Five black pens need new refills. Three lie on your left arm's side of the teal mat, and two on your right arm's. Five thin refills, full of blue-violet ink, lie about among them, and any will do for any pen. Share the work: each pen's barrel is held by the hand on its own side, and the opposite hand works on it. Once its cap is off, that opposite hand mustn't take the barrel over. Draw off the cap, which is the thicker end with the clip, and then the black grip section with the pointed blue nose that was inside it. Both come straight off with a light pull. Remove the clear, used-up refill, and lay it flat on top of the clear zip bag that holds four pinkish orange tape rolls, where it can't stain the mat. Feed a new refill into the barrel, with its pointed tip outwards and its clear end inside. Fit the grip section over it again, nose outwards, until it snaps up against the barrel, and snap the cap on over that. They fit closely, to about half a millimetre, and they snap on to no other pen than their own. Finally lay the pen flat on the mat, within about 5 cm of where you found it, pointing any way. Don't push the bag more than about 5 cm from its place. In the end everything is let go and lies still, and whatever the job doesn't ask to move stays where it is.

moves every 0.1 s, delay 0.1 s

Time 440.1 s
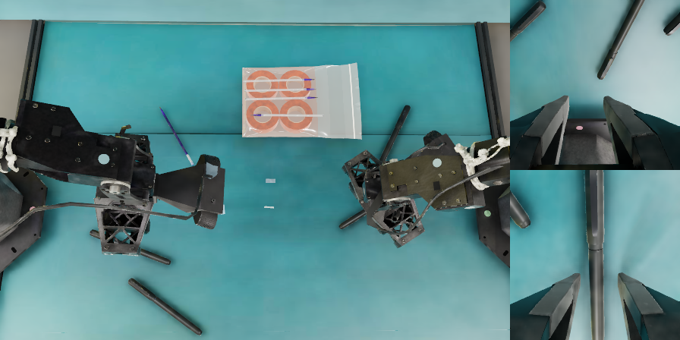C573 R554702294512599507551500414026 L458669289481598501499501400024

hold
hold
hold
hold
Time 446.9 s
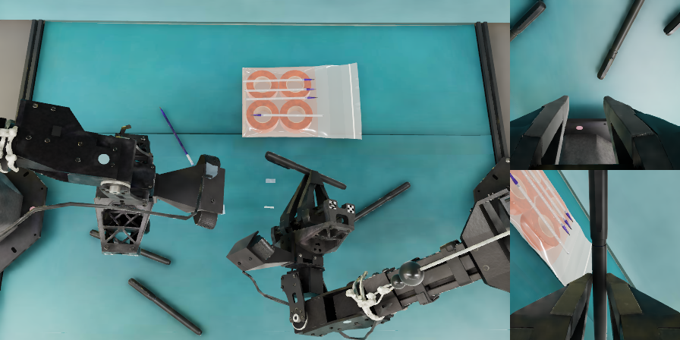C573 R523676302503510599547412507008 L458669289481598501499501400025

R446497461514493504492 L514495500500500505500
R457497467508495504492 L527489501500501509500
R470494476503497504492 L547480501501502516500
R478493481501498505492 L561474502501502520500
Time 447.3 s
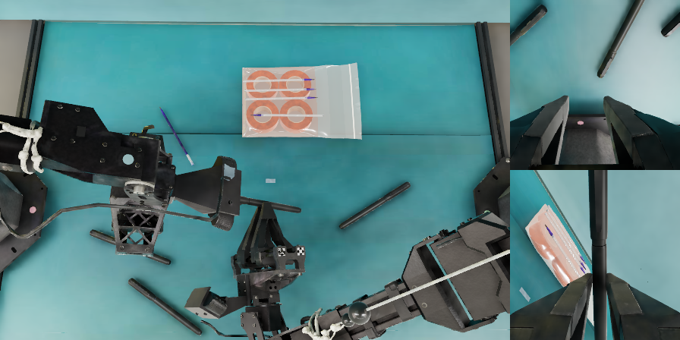C573 R506679291495494600545411497008 L464667289474596501498501400025

R488490486501498505492 L562478502501502521500
R494489490501499504492 L557484501500502519500
R497488491500499504492 L544500499500501511500
R497488492500499504492 L532513498500500504500
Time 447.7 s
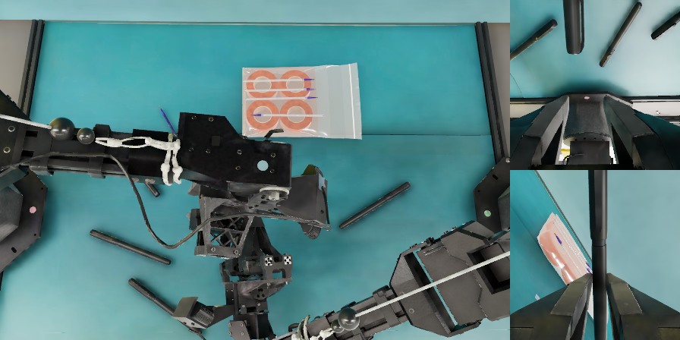C573 R502680289495493600546411496008 L484662288451587504495501400025

R497488492500498504492 L521515497
R498489492500498503492 L515512497
R498490493499499503492 L509504497
R498491495499499503492 L505500499
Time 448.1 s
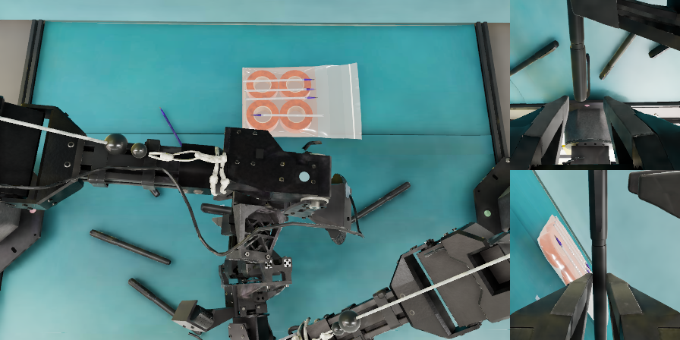C573 R502680288494492600547412496008 L491668287449586504495501400025

R499491498 L502496499
R500493500 L502496499
R500495500 L502495498
R500497501 L502496498
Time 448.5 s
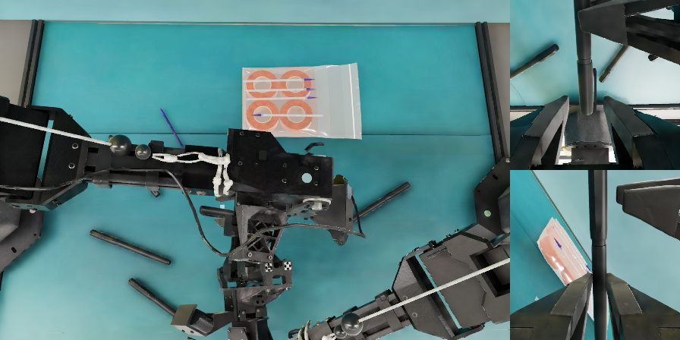C573 R502678287494493600548413496008 L491668287449586504495501400025

L501496499
L500497499
L500498499
L500498500
L500498500
L500498500
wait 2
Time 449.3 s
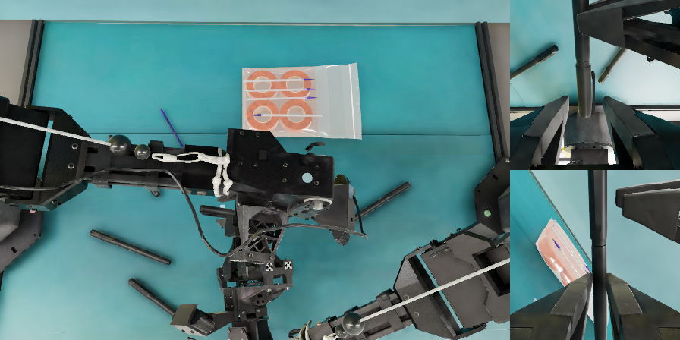C573 R502677287494493600549413497008 L492668287450586504495501400025

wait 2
L496505500
L493510500500498499500
L491512500
L490511500
L493506501
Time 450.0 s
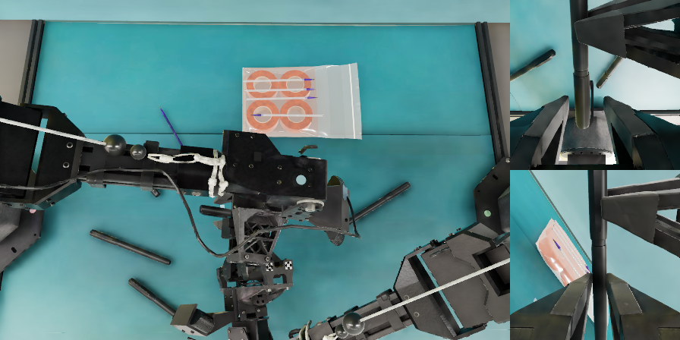C573 R502677287494493600549413497008 L490671287450587503497501400025

L496504501
L498500501
L498498501
L498498501500500501475
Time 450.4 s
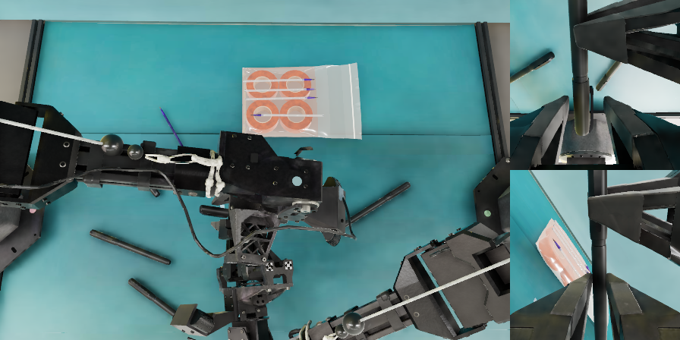C573 R502677287494493600549413497008 L489672287450587503497501400025

L499498501500500500475
L500498501500500500487
L499499500500500500489
L500499501500500500489
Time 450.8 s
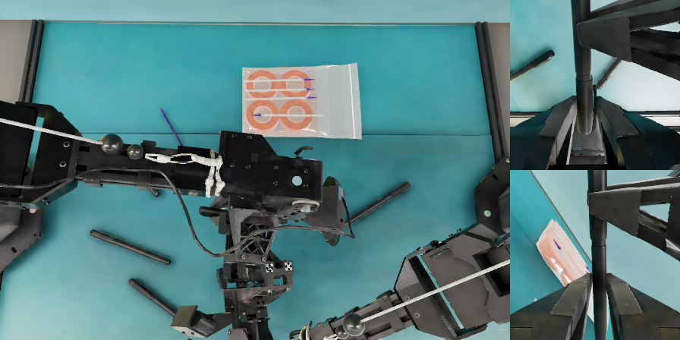C573 R502677287493493600549413497009 L489672287450586503497501400012

L500499501500500500489
L496497501
L493495501
L485491500
L480490501
L482491501
L485493500
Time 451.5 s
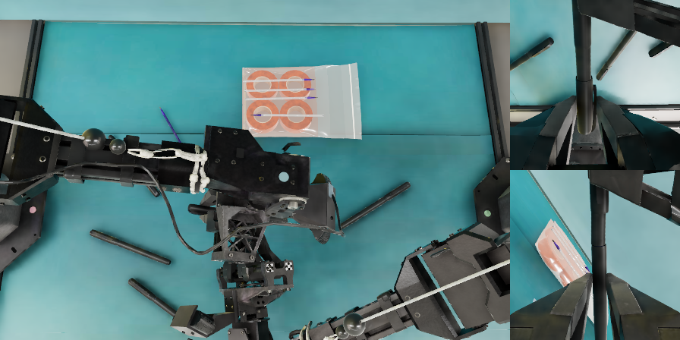C573 R502677287494493600549413497008 L485669287450587503497501400012

L487494500
L488495501
L489496500
L490499500
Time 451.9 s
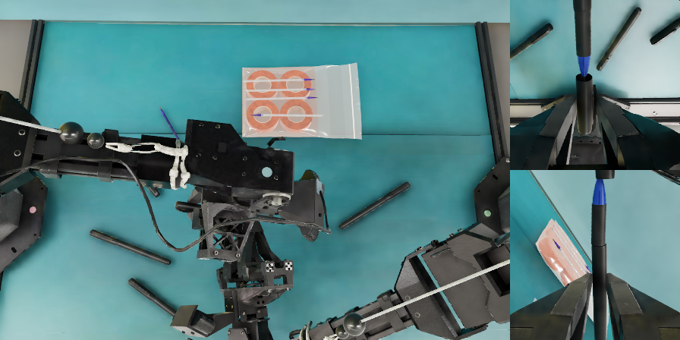C573 R502677287494493600549413497008 L481666287451587503497501400012

L490499500
L491500501
L491501500
L493502500
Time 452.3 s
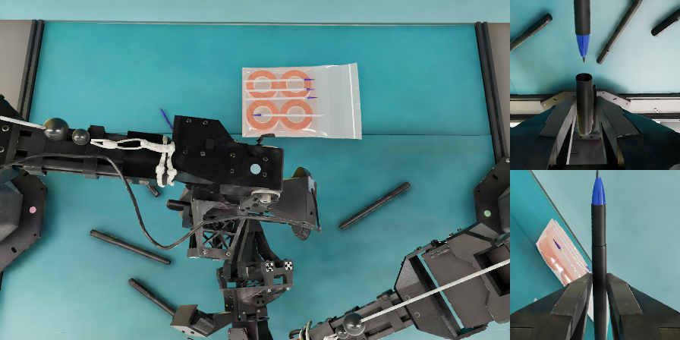C573 R502677287494493600549413497008 L478664287451587503497501400012

L495503500
L497505500
L498505500
L498504499
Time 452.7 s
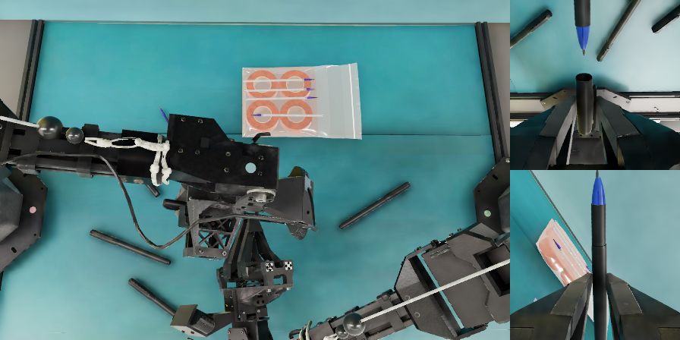C573 R502677287494493600549413497008 L478663288451587503497501400012

L498503500
L499503500
L499502500
hold
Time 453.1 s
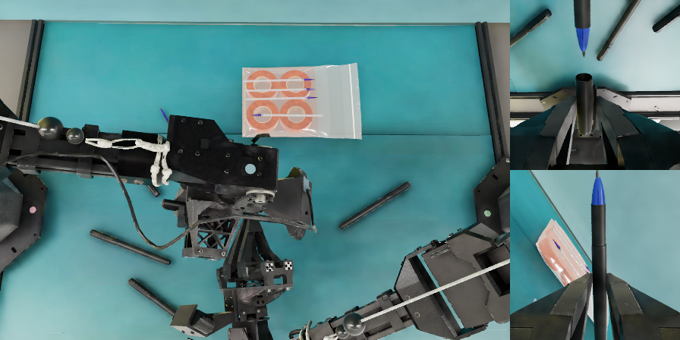C573 R502677287494493600549413497008 L477664288450587503497501400012

hold
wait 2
L501505513500500496490
L501509528500500492490
L503516550499499486490
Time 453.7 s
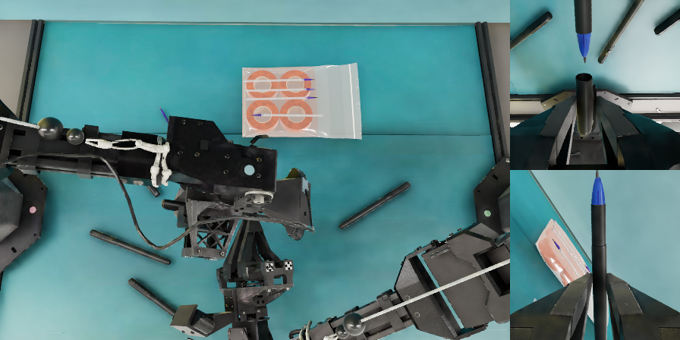C573 R502677287494493600549413497008 L477666289452587503496501400012

L505521566499497481490
L515538558500496476490
L523552541500497473490
L528560520500499474490
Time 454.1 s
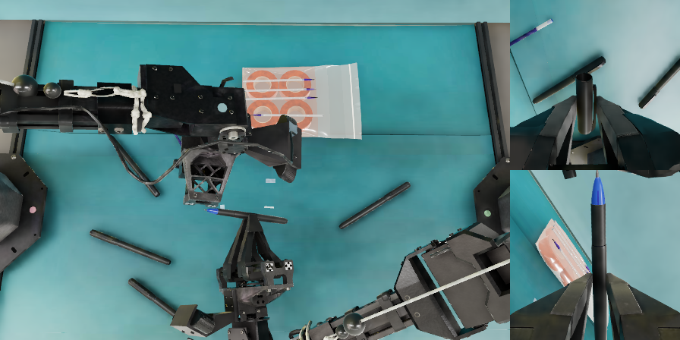C573 R502677287494493600549413497008 L480677307473596501499501400012

L529559508500500475490
L520550506500499484490
L511543505499499492490
L503534505
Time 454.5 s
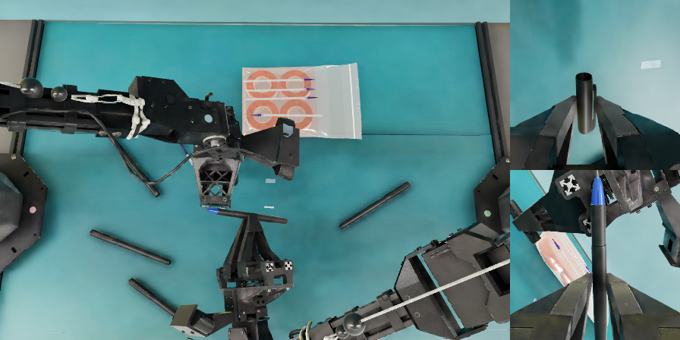C573 R502677287494493600549413497008 L489695309499600501499501400012

L501527505
L499518504
L499510504
L499506505
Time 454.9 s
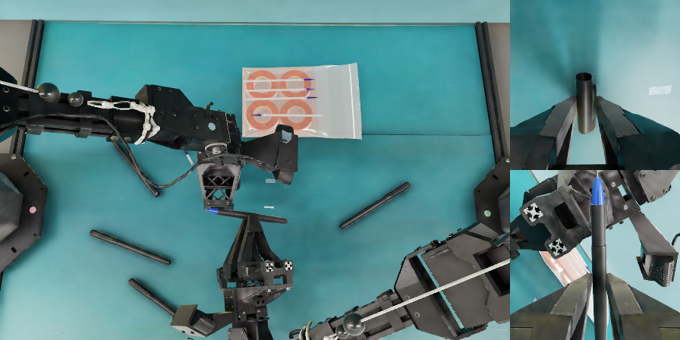C573 R502677287494493600549413497008 L490701309500600500499500400012

L498506504
L498506504500500501515
L498506504500500501515
L499503504500499500512
L500502502
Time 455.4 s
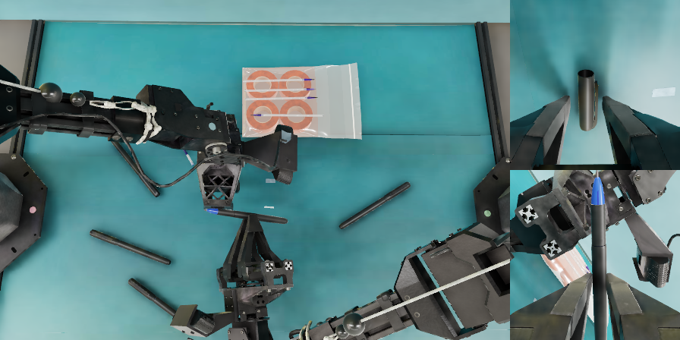C573 R502677287494493600549413497008 L489702310500600500499500400023

L499502501
hold
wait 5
L500488500
L500477501
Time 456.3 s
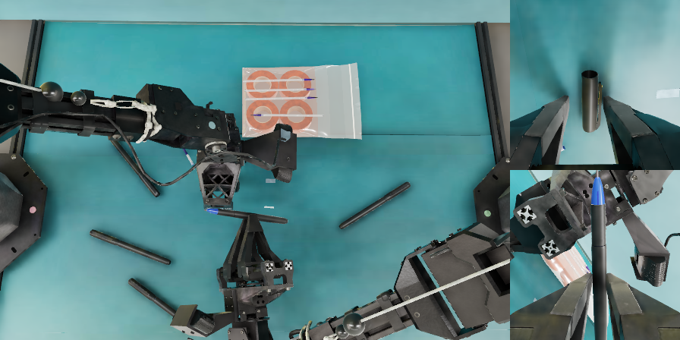C573 R502677287494493600549413497008 L489703310499600500500500400024

L504455500500500502500
L511435498501501503500
L517425490501502510500
L521424480501502517500
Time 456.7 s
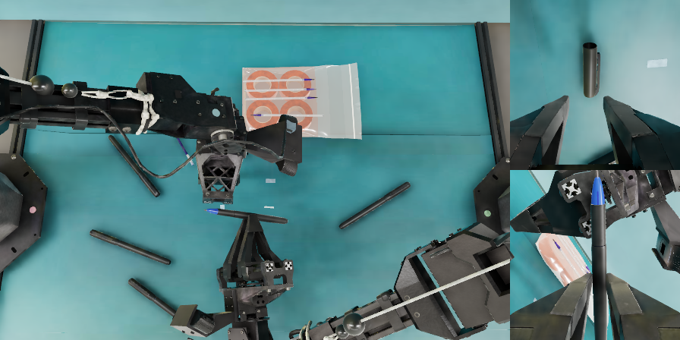C573 R502677287494493600549413497008 L489691311492600499500499400024

L520435463501503520500
L517447452501503521500
L510467447501503516500
L504482446501502511500
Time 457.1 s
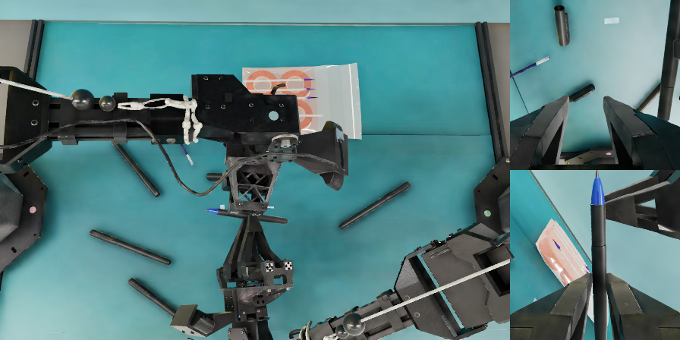C573 R502677287494493600549413497008 L494671300468595501498500400024

L498498462501501505500
L494507477
L493509490
L492508496
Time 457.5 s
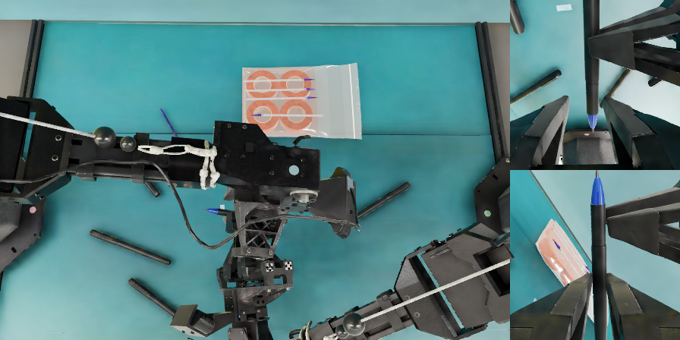C573 R502677287494493600549413497008 L493672288460592502497501400024

L495500496
L498493497
L500489496500500497500
L500488496
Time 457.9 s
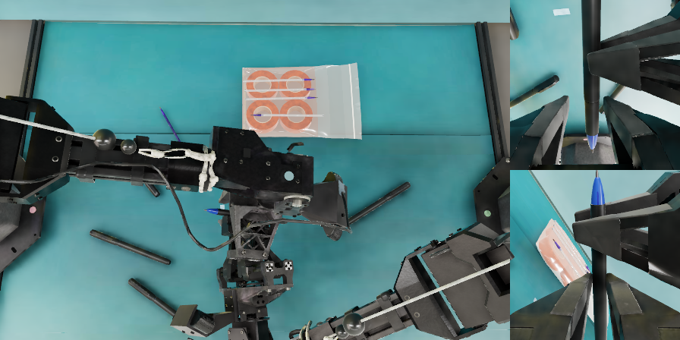C573 R502677287494493600549413497008 L492676288459591502497501400024

L500489496
L500489496
L500490497
L500494497
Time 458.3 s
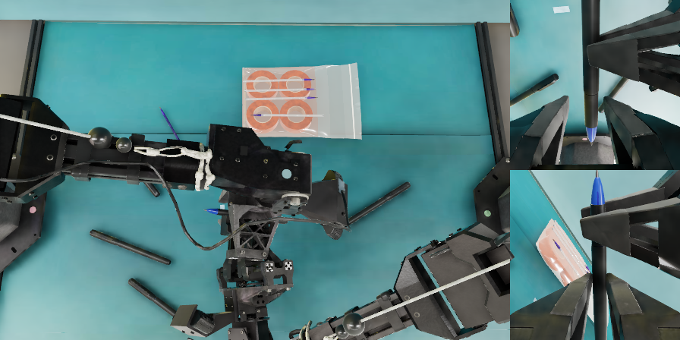C573 R502677287494493600549413497008 L492674288460592502498501400024

L500497498
hold
hold
hold
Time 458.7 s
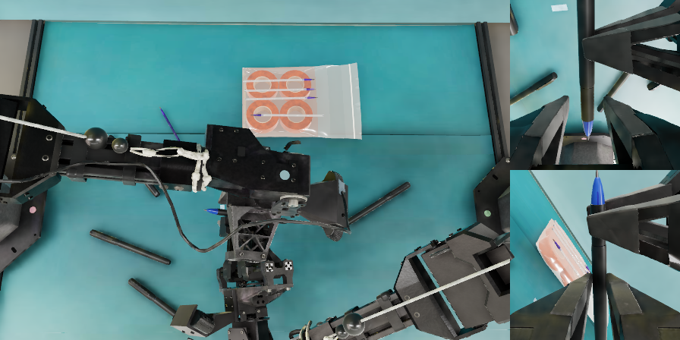C573 R502677287494493600549413497008 L492673287461592502497501400024

hold
L500500501500501500491
L500500501500500500491
L499500500500501500478
L500500500500501500482
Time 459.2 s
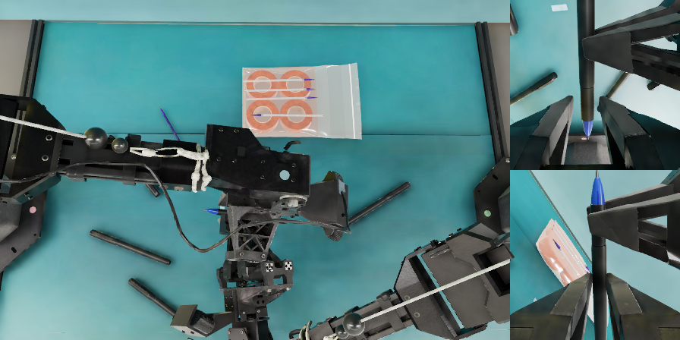C573 R502677287494493600549413497008 L492673287461592502497501400012

L500500500500500500494
L500501501500500501495
L500500500500500500495
L500501500500500500495
L496498501
L491495500
L483491501
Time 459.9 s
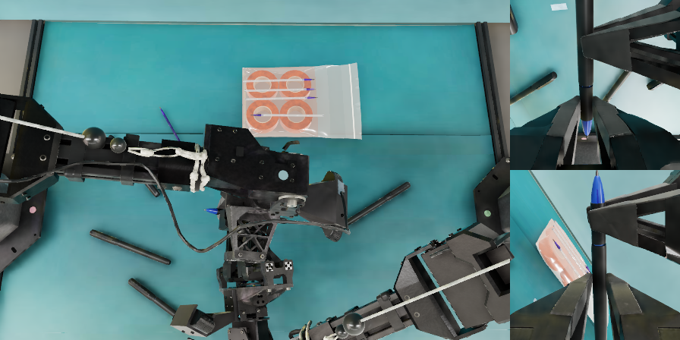C573 R502677287494493600549413497008 L491673287461592502497501400006

L478487501
L483490501
L486492501
L487494501
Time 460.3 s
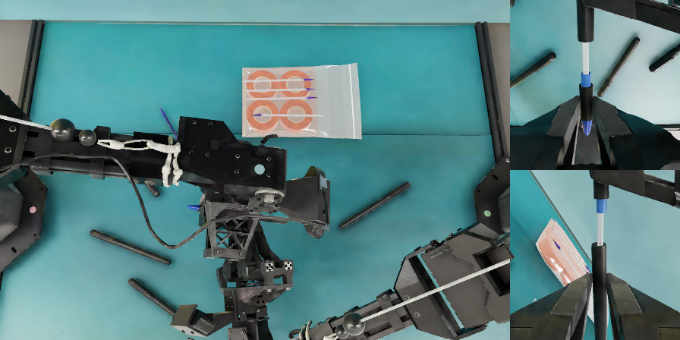C573 R502677287494493600549413497008 L485669288461592502497501400006

L487494501
L489495500
L491497500
L492498500
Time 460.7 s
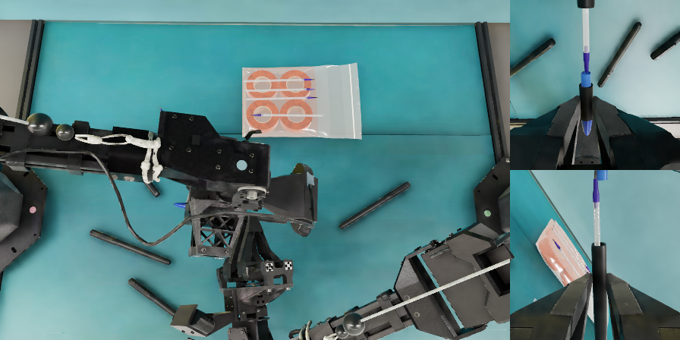C573 R502677287494493600549413497008 L481666288461592502497501400006

L493498500
L493498500
L493498500
L495500500
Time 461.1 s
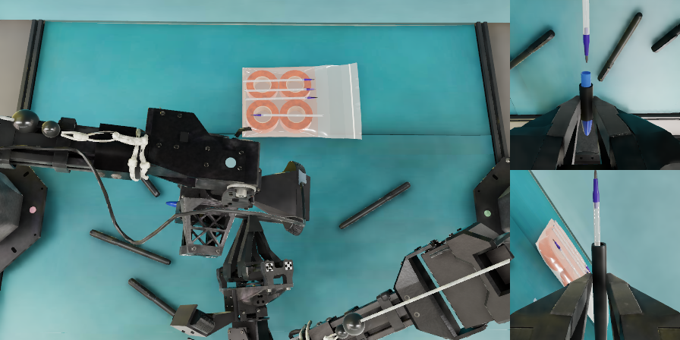C573 R502677287494493600549413497008 L478665288462592502497501400006

L498501500
L499502500
L500502500
L500502500
L500502500
L500502500
L500502500
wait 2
L500506512500500498495
L501510523500500496495
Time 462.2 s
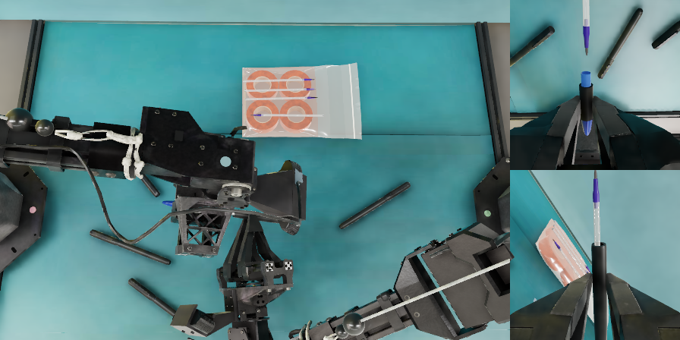C573 R502677287494493600549413497009 L477665288462592502497501400006

R504500500500500495492 L506517542500499491495
R508500500499500490492 L510522556500497486495
R514500499499501482492 L526532550500496481495
R518496498498500478492 L540539538500497478495
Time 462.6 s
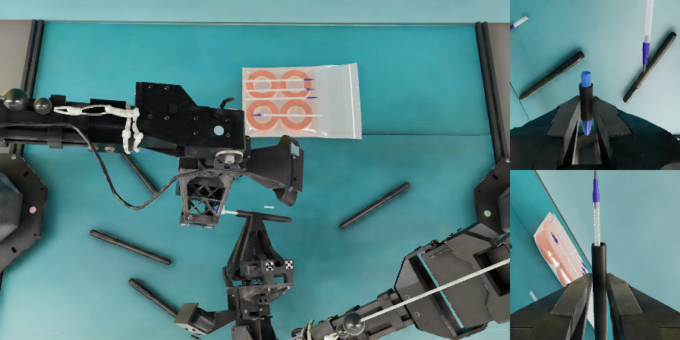C573 R504679288494493600540409496009 L480672301472596501496500400006

R520493497498499477492 L550543522500498478495
R521493495497499477492 L554549513499499479495
R517494496498499481492 L550548511499499481495
R513494497498500486492 L544545512499498482495
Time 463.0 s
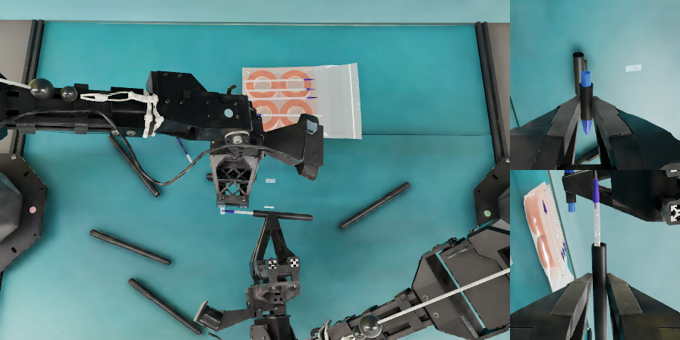C573 R510679288494496600512401497009 L497686307499600501498501400006

R509495498498500490492 L528540510499498489495
R507495498499499493492 L515535508499498495495
R504494497499499497492 L505529505
R502495497 L502523505
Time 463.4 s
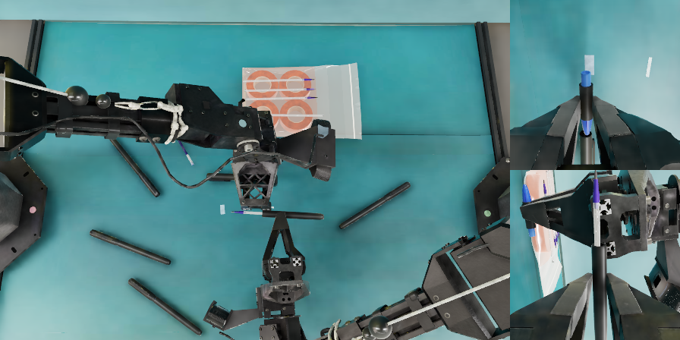C573 R514679288494498600500400498009 L507698309512599500498500400006

R501495497 L500515505
R501494497 L500509504
R501494498 L500505505
R501495498 L499505505
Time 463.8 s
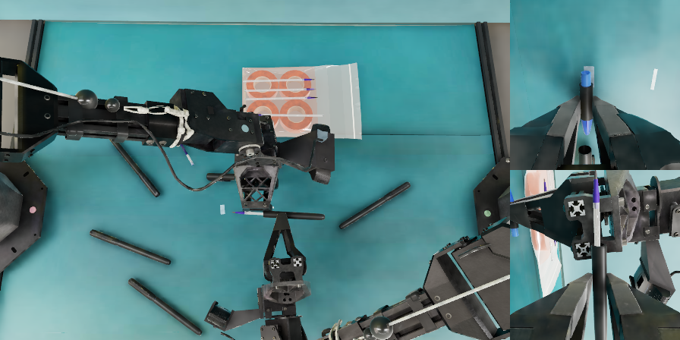C573 R514679288494498600499400498009 L507702309512599499498500400006

R500496497 L499504505500499501515
R500498498 L499504505500499501515
L500503504500499500512
L501501503
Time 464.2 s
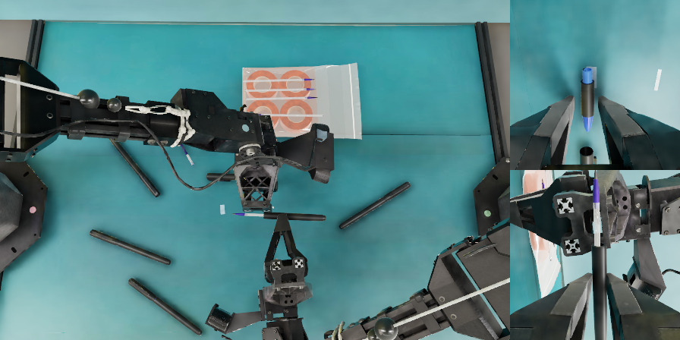C573 R514677287493499600499400499009 L507703309512599499499500400017

hold
hold
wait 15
L500486501
L499473502
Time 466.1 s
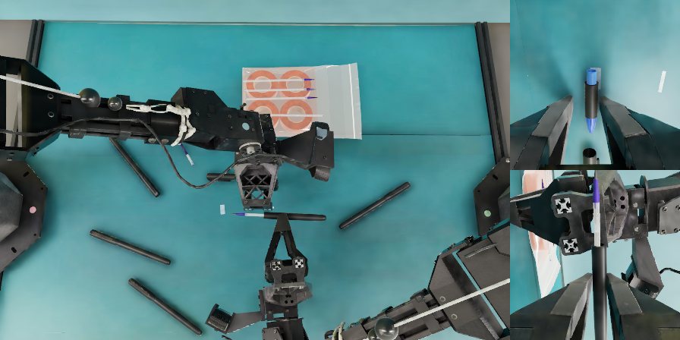C573 R514677287493499600499400499009 L507703310511599499500499400019

L498449497500501500500
L497427492
L494420477501503498500
L489424463501504499500
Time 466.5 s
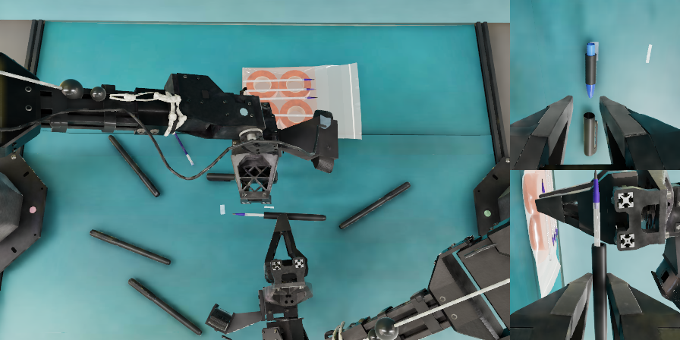C573 R514677287493499600499400499009 L505689309509600499500499400019

L491446444501504499500
L494465434501503498500
L497488448501503498500
L498502467501503498500
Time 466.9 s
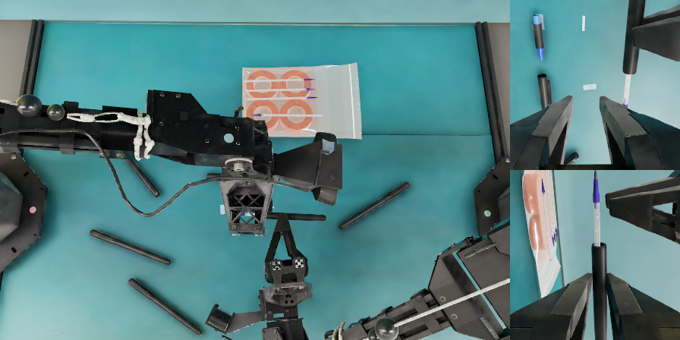C573 R514677287493499600499400499009 L503675292508600499497499400019

L498509486
L497512496
L497509497
L497506498
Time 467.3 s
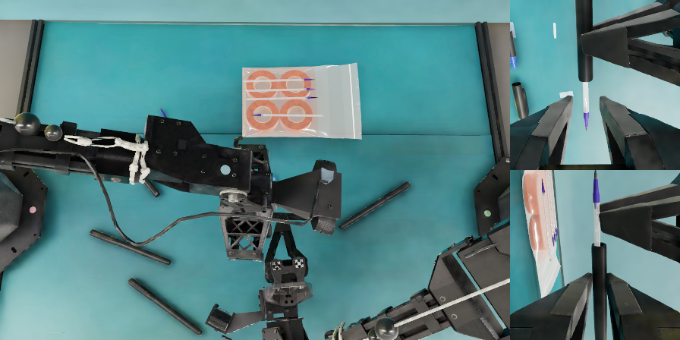C573 R514677287493499600499400499009 L503677287511599499495500400019

L496503498
L496503498
L496503497
L496502497
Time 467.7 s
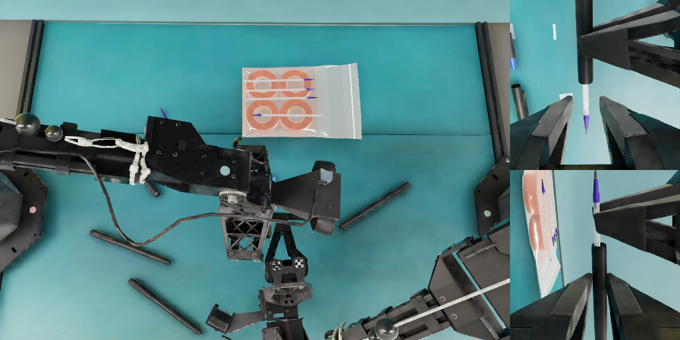C573 R514677287493499600499400499009 L503678287511599500495500400019

L497501497
L498500497
L499500498
hold
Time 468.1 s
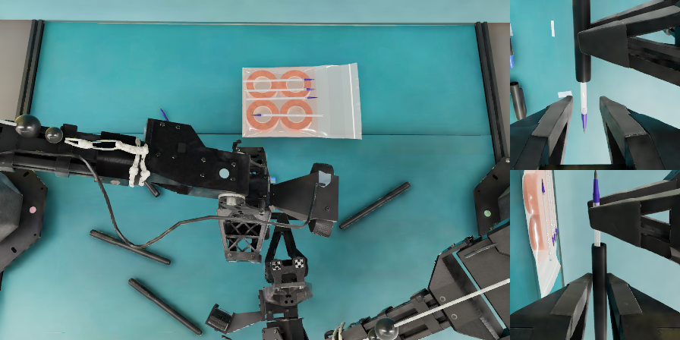C573 R514677287493499600499400499009 L502679287510600500495500400019

hold
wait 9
L500499502500500500493
L499500504500500500493
L499500504500500500483
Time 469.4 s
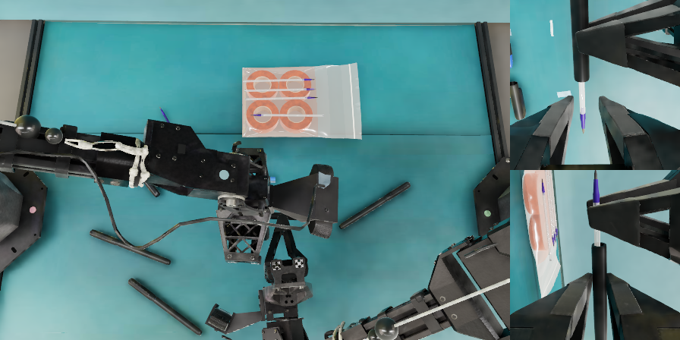C573 R514677287493499600499400499009 L502679287510600500495500400016

L499500503499500500486
L500499504
L500498502
L500499502
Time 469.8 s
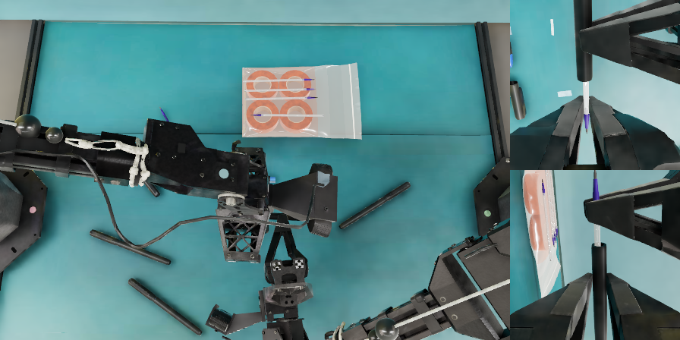C573 R514677287493499600499400499009 L502679287509600500496500400001

L500498502
L488498502
L476498503
L466498504
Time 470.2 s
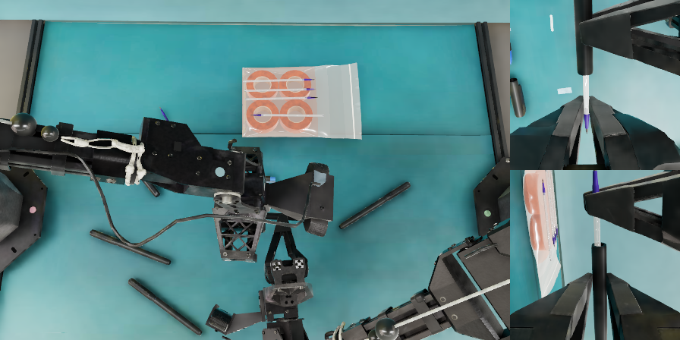C573 R514677287493499600499400499009 L499679287509600499495500400001

L461498503
L459498503
L460499504
L462499507
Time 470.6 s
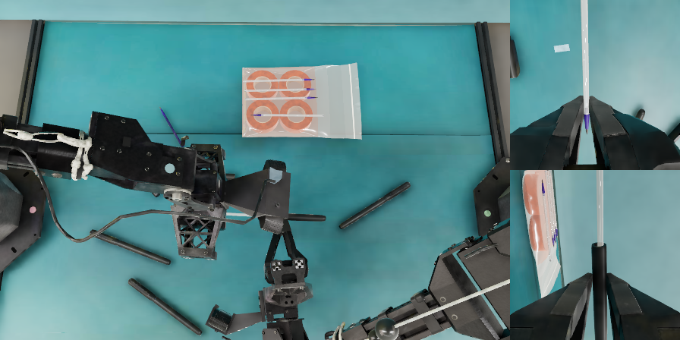C573 R514677287493499600499400499009 L486678288510600499495500400001

L464501511
L486502533
L507505552
L528511564500496501499
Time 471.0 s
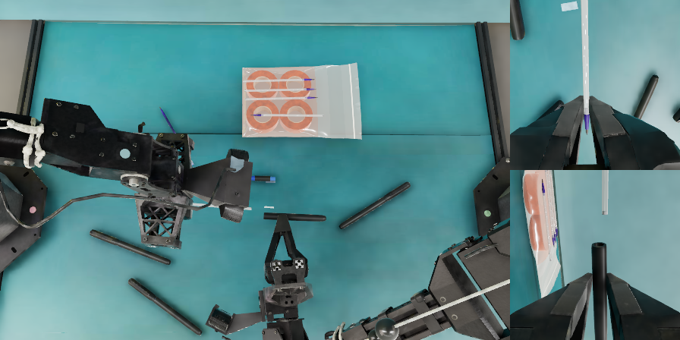C573 R514677287493499600499400499009 L477678294510599499493500400001

L541518565500495501499
L548521561500495500499
L550522560500496500499
L550522557500496500499
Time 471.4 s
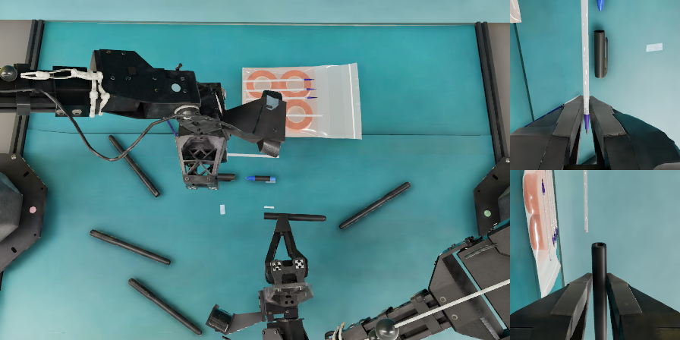C573 R514677287493499600499400499009 L490683315510599499497499400001

L548522556500496500499
L535525542500497500499
L523527528
L513524514
